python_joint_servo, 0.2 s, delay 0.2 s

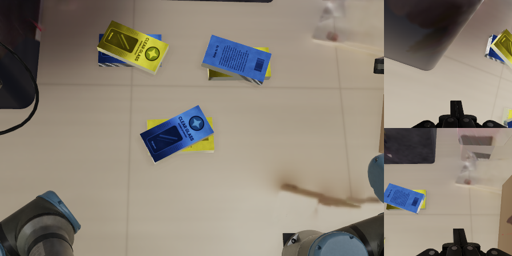R joints -72 -53 -111 -78 84 15, 373 -440 429, 50 2 -87, 2 -100 -2, 0. L joints -55 -52 -124 -84 72 13, 350 365 301, 34 -17 -92, 30 -91 28, 0. Camera 1 -1 1236, 28 -6 -96, -1 -100 6
right.servo_j([-1.263, -0.928, -1.937, -1.353, 1.463, 0.256])
right.gripper.move(0.000)
left.servo_j([-0.954, -0.913, -2.157, -1.472, 1.249, 0.228])
left.gripper.move(0.000)

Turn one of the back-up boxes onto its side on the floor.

left.servo_j([-1.333, -0.948, -2.259, -1.062, 1.290, 0.477])
